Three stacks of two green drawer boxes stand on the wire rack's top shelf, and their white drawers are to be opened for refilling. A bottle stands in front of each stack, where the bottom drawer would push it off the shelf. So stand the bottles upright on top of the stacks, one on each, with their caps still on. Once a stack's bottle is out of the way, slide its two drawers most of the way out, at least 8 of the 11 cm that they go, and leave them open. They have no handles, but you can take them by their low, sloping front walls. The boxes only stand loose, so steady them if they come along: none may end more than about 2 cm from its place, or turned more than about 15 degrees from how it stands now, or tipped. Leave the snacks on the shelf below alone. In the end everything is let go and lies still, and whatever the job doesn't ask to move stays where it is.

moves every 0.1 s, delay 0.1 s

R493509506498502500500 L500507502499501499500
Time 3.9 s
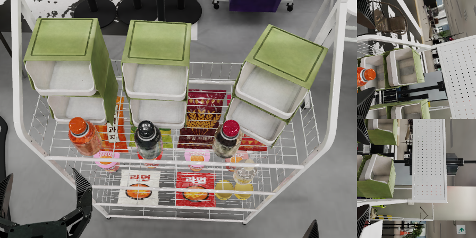C563 R562623278488494599599501513094e556615131 L440631297480514597596521517094e421630156

R487518512496503500500 L500514505499502498500
R482523515495504501500e513511510 L499519507498502497500
R481525516495505500500e516513512 L499522507498501497500e488501508
R478526516495503500500 L498521508498501497500e485500509
R486516510497502501500 L499514505
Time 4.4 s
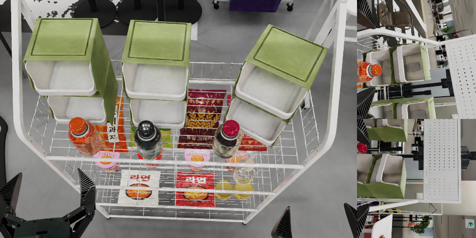C563 R555634285495502600600501505094e560620135 L440639300483518597598517514094e419631158

R487516510496503501500e512510512 L499513506499502498500
R484523514495504500500e515515518 L500520508498503497500
R478525517495503500500 L498525508498502497500
R484518512496503500500 L499517506e491500508
R485517512496503501500e507513519 L499519506498501498500e490500509
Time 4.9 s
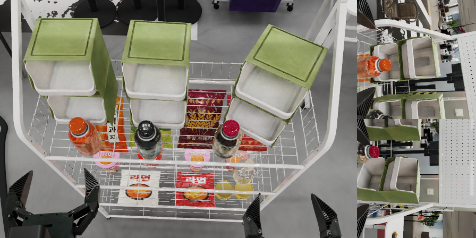C563 R548644292501510600600502499094e561627143 L440649303488521597599513510094e417631161

R483523515495504500500e510516524 L501521509497503497500
R479526517495503499500 L500525509497503496500
R484519512496503500500 L498516507499502497500
R485519512496503501500e502512522 L498518506498501498500
R483523515495504500500e504514528 L499521508498502497500
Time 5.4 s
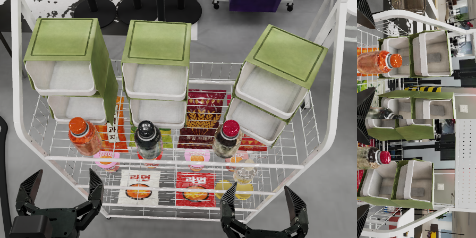C563 R540655299508518598600502491094e559633153 L441659307493526596600508505094e415632164

R480525517495504499500 L499524508498502496500
R484518511496503500500 L498517506e495501508
R486517510496502500500e501508522 L499513505499501498500e494501508
R487517511497503500500e506508526 L500512505499502498500
R487515511497502500500 L499512504
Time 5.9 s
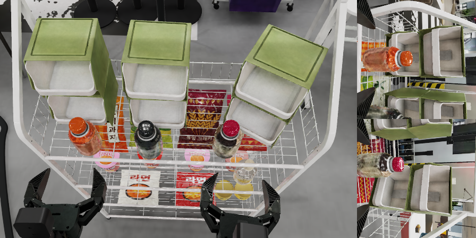C563 R533666305515525595599501484094e558638165 L441668310497529596600503502094e414633168

R489513508497502500500 L499509504499501499500
R492510507e505504518 L500507503
R494507504499501500500e513504518 L499504502
R496505504 L500504502500500499500
R494504504499500500500 L500504502
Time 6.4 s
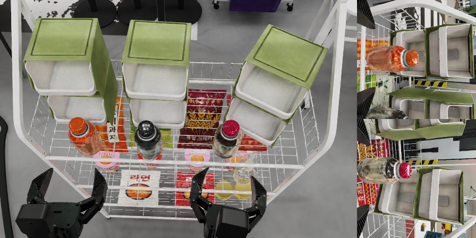C563 R529671309518529594598501481094e560641174 L440672312499530595600501501094e414634170

R495506504498501500500e508502515 L500504501499501499500
R495505504e512502519 L501504501e495499503
R496504504499500499500 L499504502
R496504502 L500504502
R497501501e506501510 L501502501
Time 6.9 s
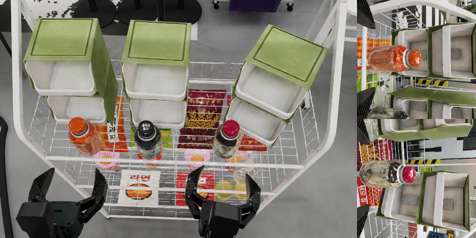C563 R527674311519531593598500480094e563642180 L440674312500531595600500500094e414634171

Re508500509
R500499502
hold
hold
hold
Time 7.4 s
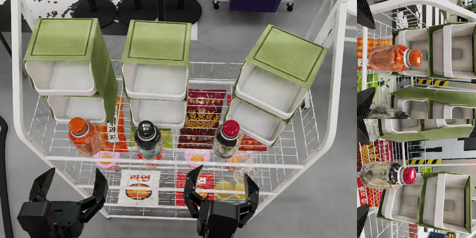C563 R527674311519531593598500480094e564642182 L441674312500531595600500500094e414635172

hold
R501502509 L500503510
R503506519 L499506519
R506508528 L499508528
R507510532e506499535 L499511533
R505507522e512498530 L499507524
R506506523 L499507523
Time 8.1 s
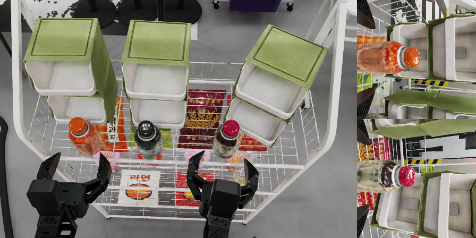C563 R529678322519532593598501479094e564642192 L441677324500531595600500500094e417638182

R504511527 L500511529
R505506521 L499506522e499502523
R504505513500501500460e506496519 L499504514500500499460e495499516
R502505513500501500460e508495521 L499505513500500500460
R503501510501500499460 L499503509500500500460
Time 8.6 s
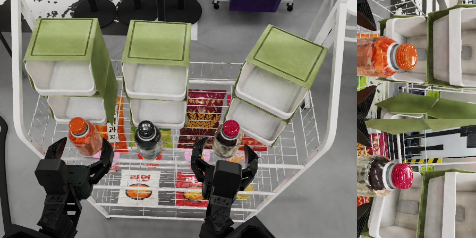C563 R531681332520532593598501479084e565641202 L441681334500531595600500500082e418639192

R501501502500500500468 L500501503500500500471
R500502499499500500485 L500501500499500500486
R500502499499500499486 L500501500499500500486
R500492498500499499486 L500491498500500500486
R499483496 L499482496
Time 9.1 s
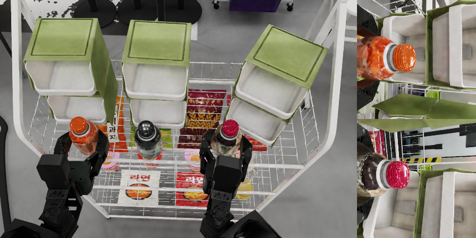C563 R531681333520531593598500479059e567640205 L441681336500531595600500500060e418639194

R498464496 L498463496
R497450497 L498451496
R500442498e518495507 L498442498
R502441497e517494509 L497442499
R501443499 L496444500
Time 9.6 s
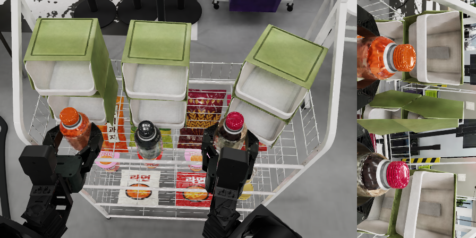C563 R531663330520533592598499479059e573639205 L441663333500533595600500500060e413637191

R501448499 L496448501
R503462499 L496461501
R502472500 L497472501
R501486501 L498486501
R501492502 L499492502
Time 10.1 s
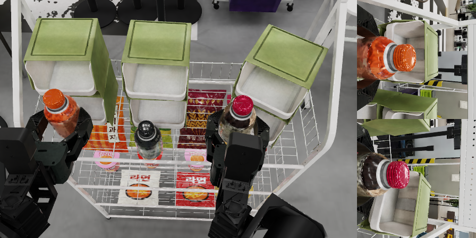C563 R532645329519532593598499480059e576638207 L440646333500532595600500500060e410636193

R501496501 L499496501
R501496501 L499496500
R501496501 L499496500
R501496501 L499497501
R501496501 L499498501
R501497501 L499498500
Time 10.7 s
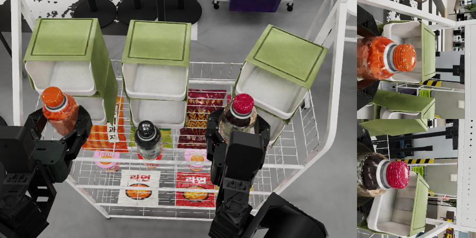C563 R532644329519531593598500480059e576637207 L440644333500531595600500500060e410636194

hold
hold
hold
hold
R501488500 L499489500
R502477500 L499477501
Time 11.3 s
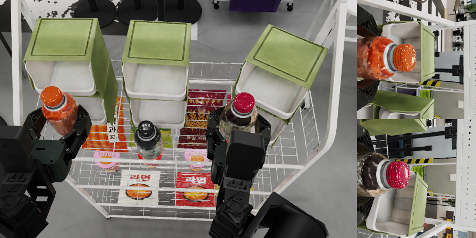C563 R532644329519531593598500480059e576637208 L439644333500531595600500500060e410636194

R505458502 L497457506
R506449503 L497447508
R512444513 L495441519
R517448520500500501490 L495444528
R521463525 L495459533
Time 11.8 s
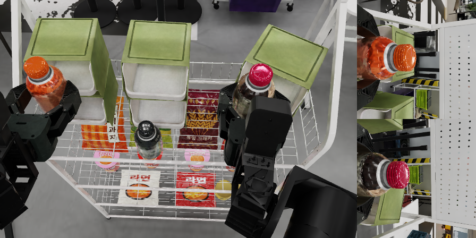C563 R537622332519532593598499480059e576634217 L438623337501532595600500499060e411635208

R519477527 L496474533
R518490526 L498485532
R513493517 L500490522
R514498519 L500495524499500500490
R515502525499499501490e514487511 L500499531
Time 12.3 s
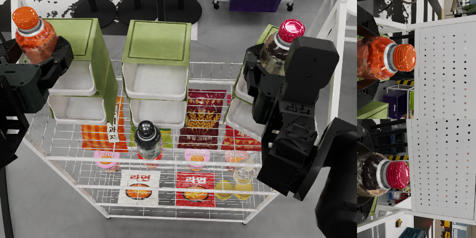C563 R546612344520531593598500479059e578628228 L437612352500531595600500500060e413629226

R523500529e515485513 L500498535
R514500520 L500499524
R511505517 L500503520
R511506518 L499504521
R512507516 L500505520
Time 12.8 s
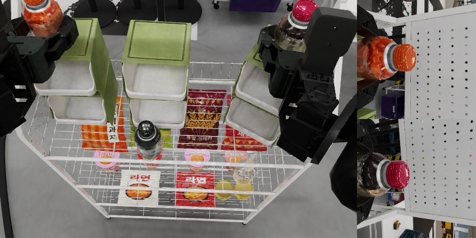C563 R554612355519532593598501480059e582623232 L437613365500532595600500500060e414625235

R508506513 L500504516
R506505510 L500503513
R505504508 L500502510
R502506505 L501503506
R500508502 L501505503
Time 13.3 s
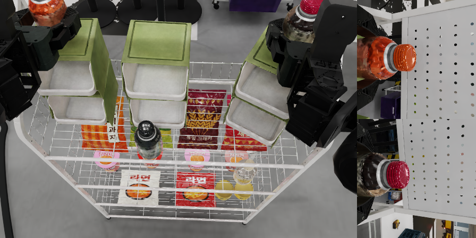C563 R558614361520532593598500479059e584622234 L436615372500532595600500500060e414622238

R500509501 L502507502
R500510501 L501508501
R500510501 L501508501
R499508500 L501505501
R500505500 L501503501
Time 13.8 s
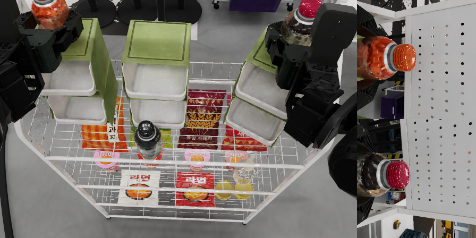C563 R559617361520532593598501479059e584622233 L437617373500532595600500500060e415623238

R499503500
R499503500
R499503500
R499502500
R499502500
R499502500
R499502499
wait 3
R500502500499500501524 L500501500499500500525
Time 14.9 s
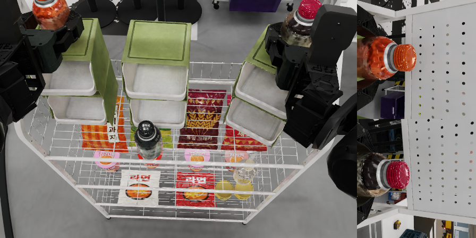C563 R559617362519532593598501479060e584622232 L437618373500532595600500500060e415623238

R500502500499500501524 L500501500499500500525
R501501500500500500520 L500500500500500500521
R500500500500500500509 L500500499500500500509
R499499493 L500500488
R497498486 L500500478
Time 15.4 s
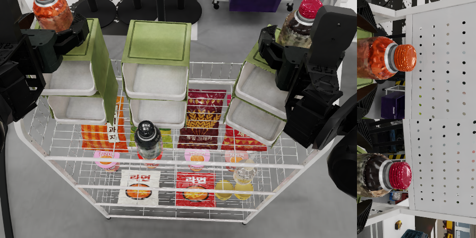C563 R559618361519532593598501479082e584623232 L437618372500532595600500500084e415623237

R497498481 L499499470
R496498478 L500498465
R497498478 L500498466
R495499476 L504500467500501500510
R494498475 L509503466500501500510
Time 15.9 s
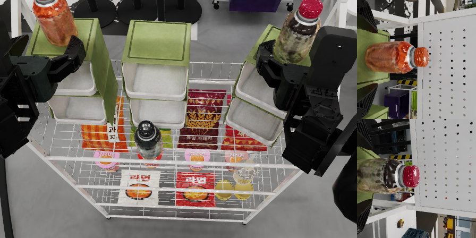C563 R556618351519533593598501479082e585626227 L438618357501532595600500499085e413629227

R492499474500500501500 L511504466500501500508
R495498484 L508503479
R491500486499500501477 L508503480
R487502481498500502477 L512504472
R484503478498499503481 L517506467500501500500
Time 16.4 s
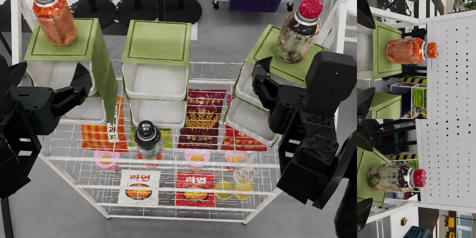C563 R553617341520533592598502478079e585629222 L441619344501532595600500499094e413633218

R491501486499499502492 L509504480
R491505488498499502500 L510508481500501500500
R488510484496500504500 L514511476
R484513481496499505500 L519515471500502500500
R491507488498499502500 L512510482
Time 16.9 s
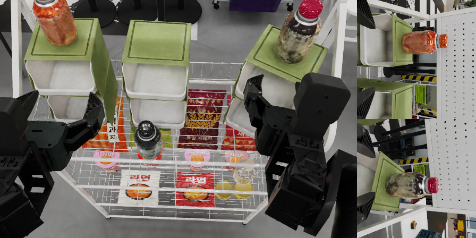C563 R546621332517539591598506479060e581632218 L448623331502532595600500498094e414637207

R494512492497500503460 L512515486
R492520492496499505460 L515520485500501501500
R492526491495499505460 L521528481
R496516494497500503473 L513518488
R497516498497500504484 L514521491500502499500
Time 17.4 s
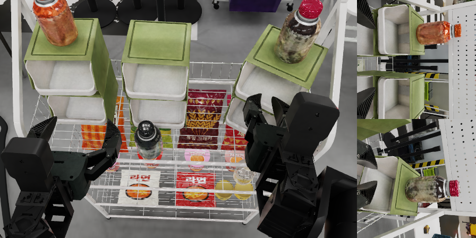C563 R542630327512546588597512480018e579635212 L456632322504532595600500495094e413638194

R497523500496499505493 L514525493
R498529499495499505500 L519536489498502501500
R499518499497500503500 L512522493
R500518500497500503500 L512522494
R499523502496500504500 L514526495501501500500
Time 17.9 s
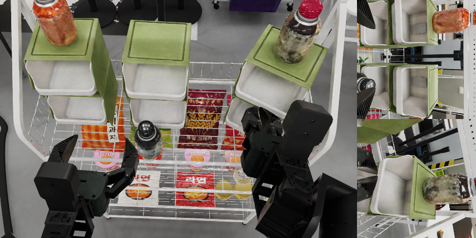C563 R540640326508551585597518481005e579637208 L462643318506531595600500494094e413637188

R500529501495500504500e507499496 L519536491
R500517501497500503500e509498498 L511524494
R501518500497500503500 L512523494499502500500
R499523501497499504500 L515526494
R500528500495500504500 L518534491
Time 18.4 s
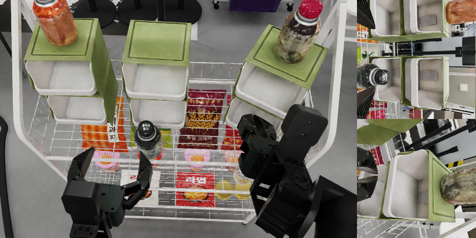C563 R539651327503557582595523480005e580636207 L469655315508530595600500492094e415638184

R502518500497500502500 L512522494
R500513501498500502500 L509518496499502500500
R501513501498500502500 L509517496
R500512501498500503500 L509518495
R500510501 L509515496
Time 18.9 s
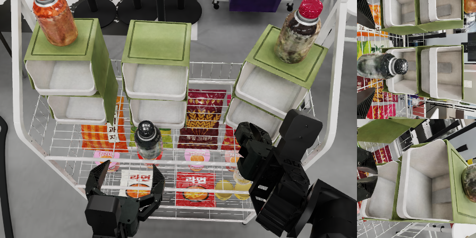C563 R539659327500561579594527480005e580637205 L475666313510531595599500490094e418639182

R500508501499500501500e506498501 L507512497
R500506500e507497502 L505509498
R501504501499500501500 L504507499
R500504501 L504506499
R501503501 L504506499
